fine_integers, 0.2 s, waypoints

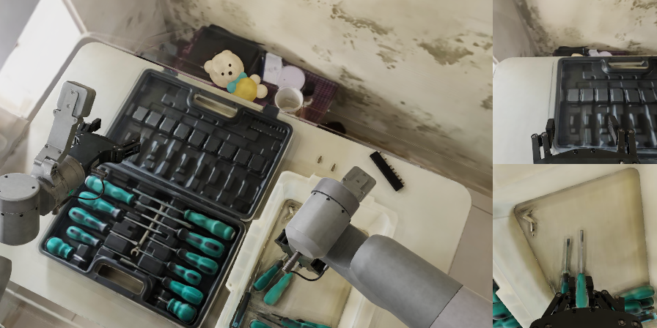R 313 -144 63, 0 1 -100, -44 -90 -1, 13. L 450 207 108, 77 -15 -62, -17 -99 2, 70. Camera 132 -94 953, 34 7 -94, 21 -98 0
31270,-14414,6266,-30494,7029,74,1300,45015,20747,10775,27360,-2204,13261,7040

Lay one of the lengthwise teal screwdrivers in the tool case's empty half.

31073,-14493,5667,-30498,7205,251,1303,45015,20747,10775,27360,-2204,13261,7040
